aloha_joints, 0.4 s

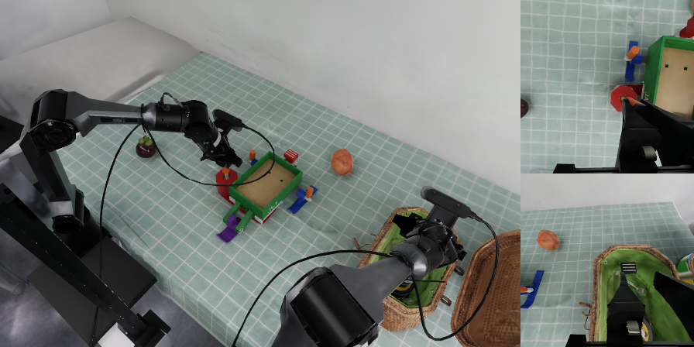R joints -18 98 -67 28 27 -38, 443 -397 151, 65 0 -76, -1 -100 -1, 48. L joints -36 100 -75 16 55 -46, 347 109 125, 33 3 -94, 4 -100 -2, 20. Camera -67 -331 826, 49 38 -79, 61 -79 -1
[-0.633, 1.748, -1.312, 0.275, 0.958, -0.797, 0.20, -0.317, 1.702, -1.175, 0.484, 0.475, -0.668, 0.48]

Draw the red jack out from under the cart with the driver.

[-0.501, 1.671, -1.205, 0.224, 0.890, -0.639, 0.08, -0.317, 1.702, -1.175, 0.484, 0.475, -0.668, 0.49]
